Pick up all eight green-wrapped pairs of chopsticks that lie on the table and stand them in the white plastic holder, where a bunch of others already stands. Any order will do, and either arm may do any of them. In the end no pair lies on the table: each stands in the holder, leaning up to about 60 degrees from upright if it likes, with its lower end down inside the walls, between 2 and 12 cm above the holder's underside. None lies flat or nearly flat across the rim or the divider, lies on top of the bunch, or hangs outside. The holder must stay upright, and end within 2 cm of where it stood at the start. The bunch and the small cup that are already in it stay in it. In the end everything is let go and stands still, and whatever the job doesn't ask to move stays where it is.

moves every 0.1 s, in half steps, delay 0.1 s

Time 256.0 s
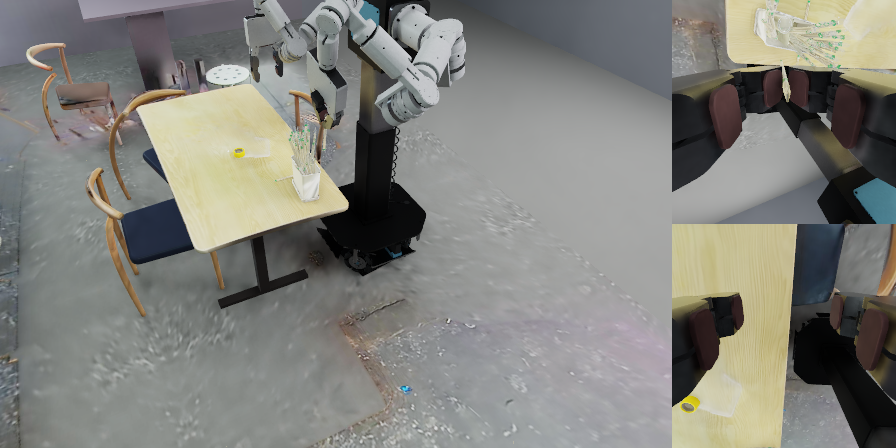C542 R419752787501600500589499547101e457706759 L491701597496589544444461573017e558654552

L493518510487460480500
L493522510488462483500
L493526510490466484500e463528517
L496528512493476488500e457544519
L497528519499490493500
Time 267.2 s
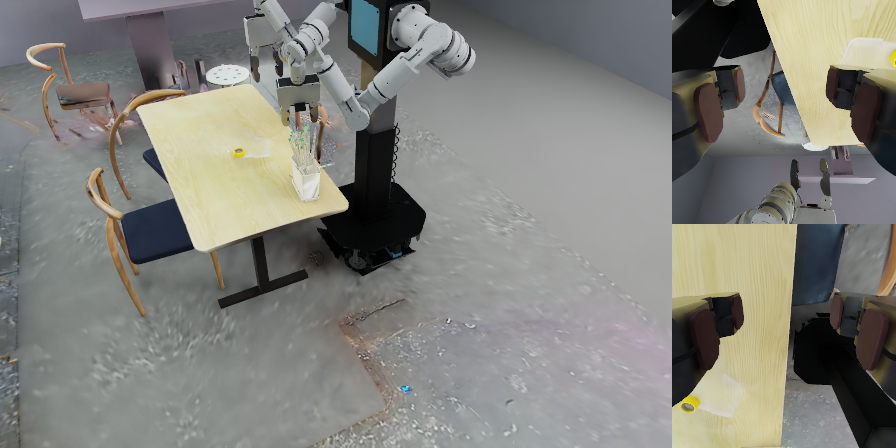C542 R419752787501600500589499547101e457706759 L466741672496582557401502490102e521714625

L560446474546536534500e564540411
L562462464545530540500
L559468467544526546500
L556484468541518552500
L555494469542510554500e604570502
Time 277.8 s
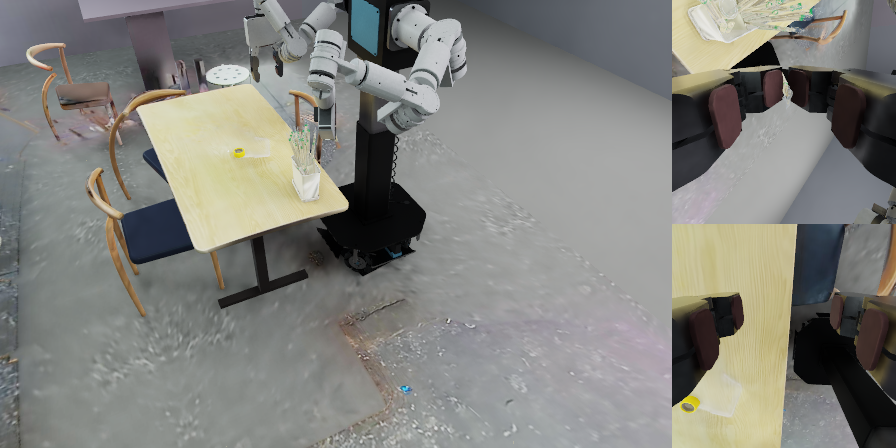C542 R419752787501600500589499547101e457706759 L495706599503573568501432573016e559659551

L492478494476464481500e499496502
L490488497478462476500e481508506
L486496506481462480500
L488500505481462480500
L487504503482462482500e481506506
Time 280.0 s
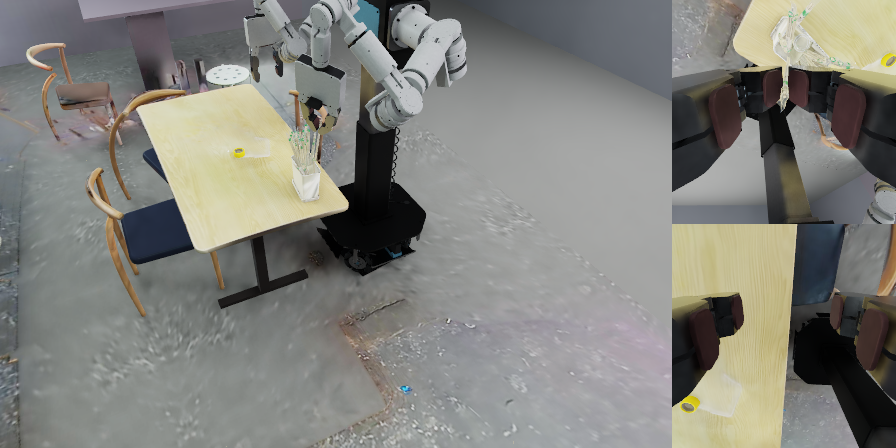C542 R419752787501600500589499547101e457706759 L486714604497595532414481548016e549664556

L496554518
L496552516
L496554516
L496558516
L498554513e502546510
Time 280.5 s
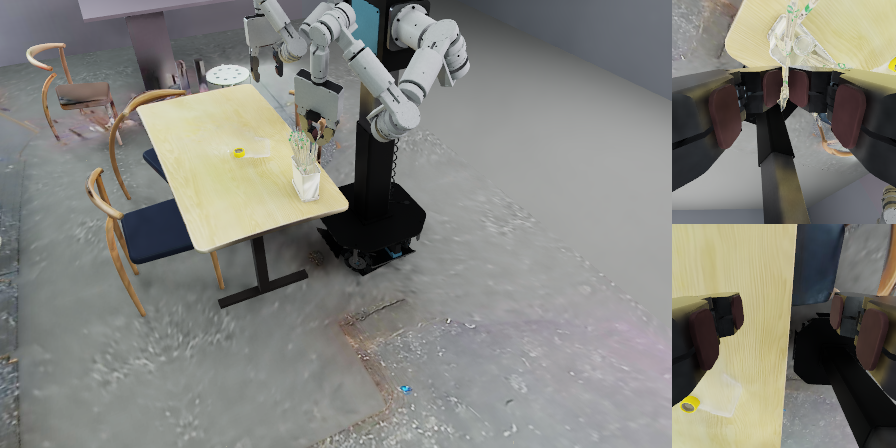C542 R419752787501600500589499547101e457706759 L484727608496595532414481547016e548675558

L498548513e502540510
L496536512
L498530508
L500516504
L502504501
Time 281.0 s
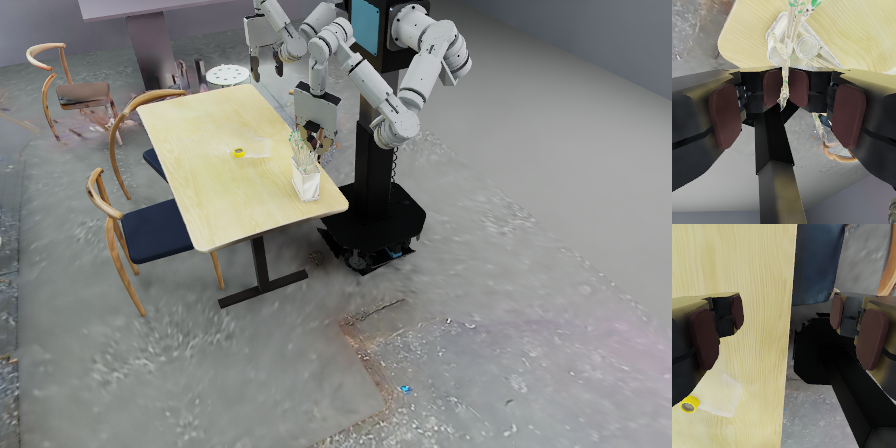C542 R419752787501600500589499547101e457706759 L483737610497595532414481547016e549683560

hold
hold
L500500500500500500511
L500500500499500502511
L500500500500500500508
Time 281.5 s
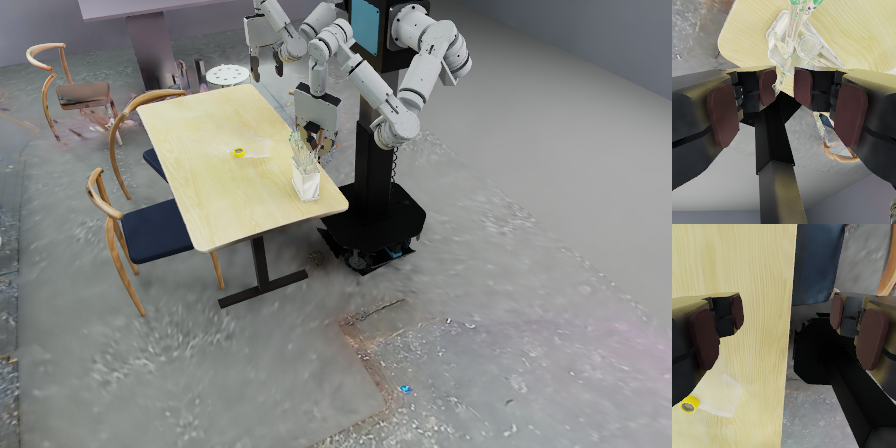C542 R419752787501600500589499547101e457706759 L483738611497595532414481547023e549683560

L499498502500500500511
L502484496
L504472493500500500506
L503452490
L504440488
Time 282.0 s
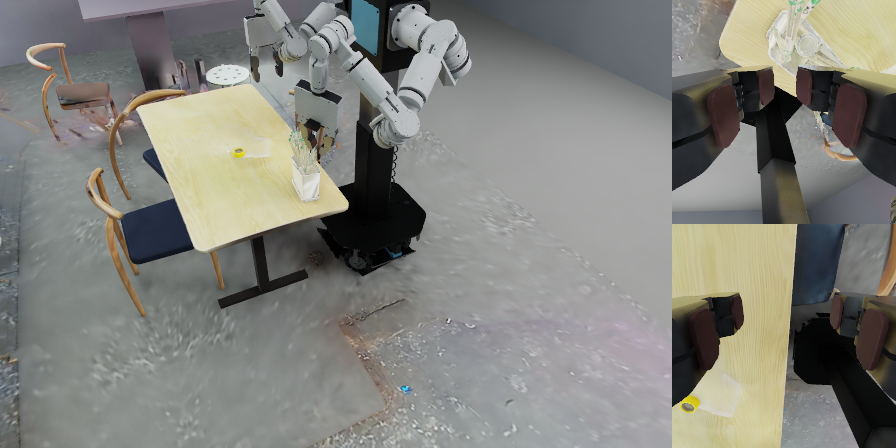C542 R419752787501600500589499547101e457706759 L484734610497595532414481548030e549681560

L503432486499500502523
L504430484499500502526
L504426484500500500540
L504424484500498500535
L503424486499498502528e471460513
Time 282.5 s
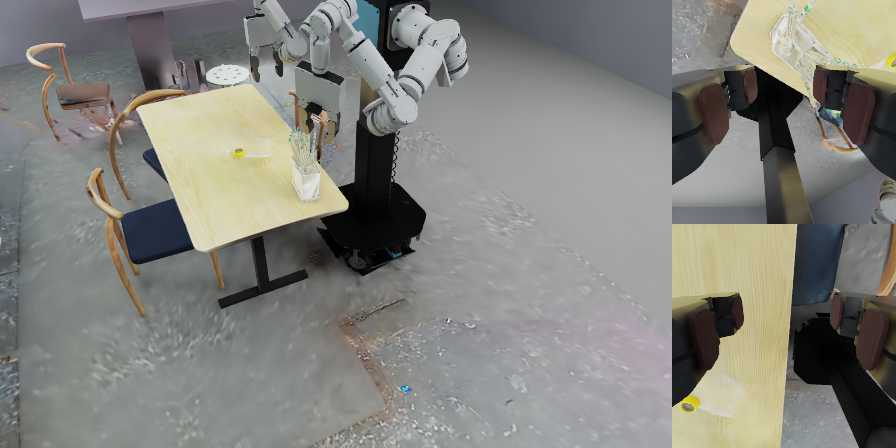C542 R419752787501600500589499547101e457706759 L486717606497595531414482548080e546669559

L503424486499500502516e467464517
L499444493502502501505
L501462494
L502482496
L500494500e489504508
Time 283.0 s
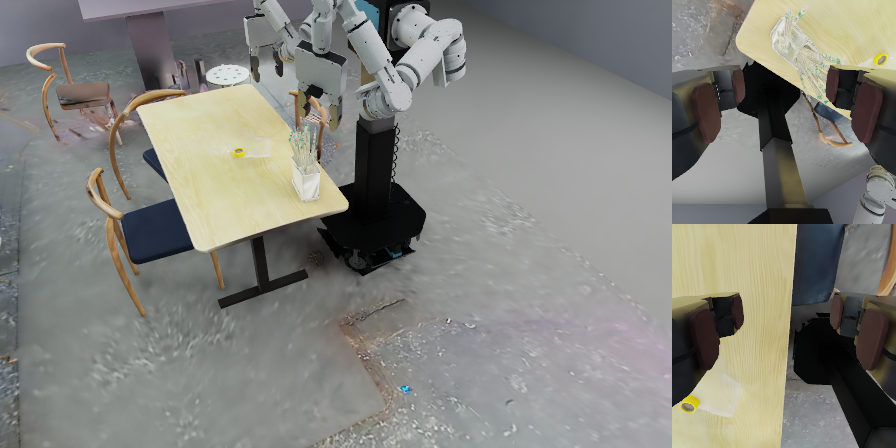C542 R419752787501600500589499547101e457706759 L486702603497595532414481547101e541661561

Le489508508
hold
hold
hold
hold
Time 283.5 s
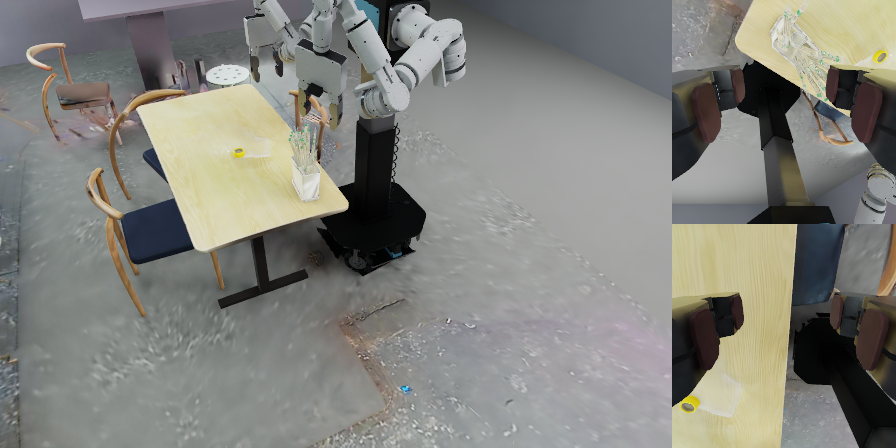C542 R419752787501600500589499547101e457706759 L487701603496595532414481548101e540661562

hold
L500500500500500500505
hold
hold
hold
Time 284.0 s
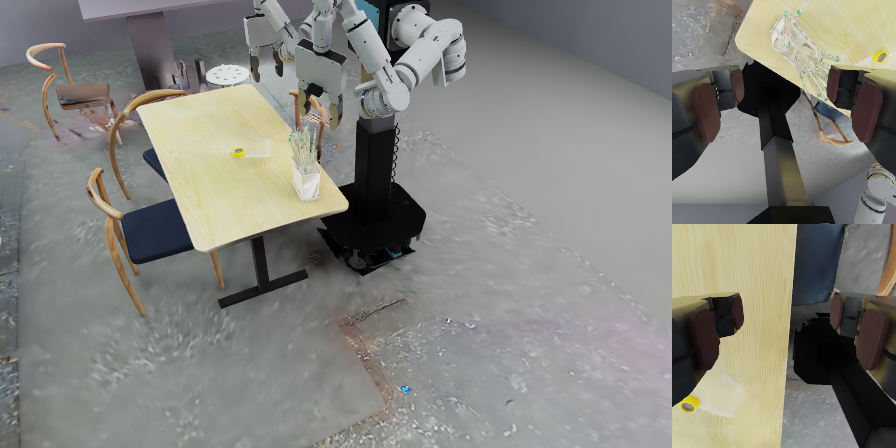C542 R419752787501600500589499547101e457706759 L487701603496595532414481548102e540661562

hold
hold
hold
hold
hold
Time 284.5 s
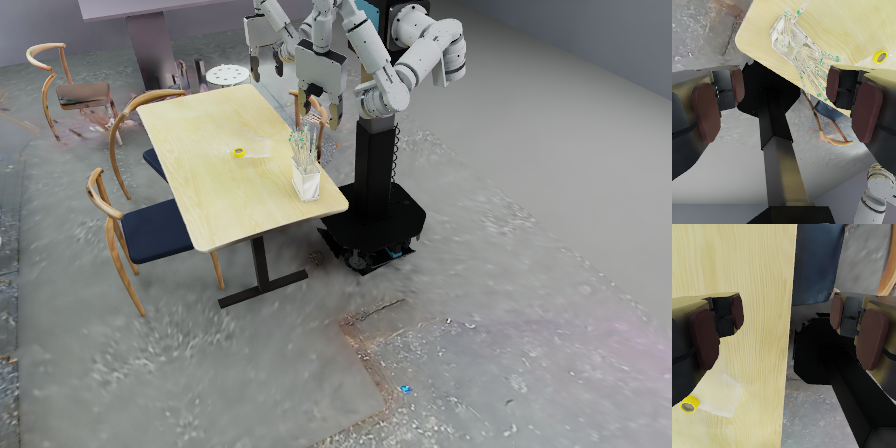C542 R419752787501600500589499547101e457706759 L487701603496595532414481548102e540661562

hold
hold
hold
hold
hold
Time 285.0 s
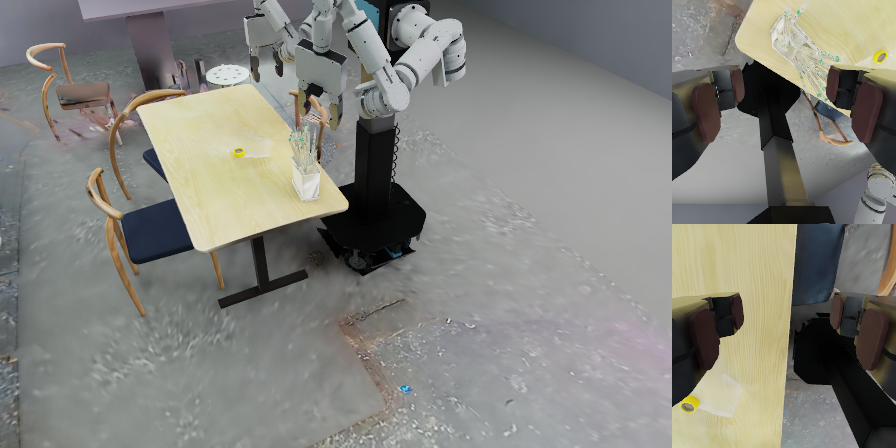C542 R419752787501600500589499547101e457706759 L487701603496595532414481548102e540661562

done
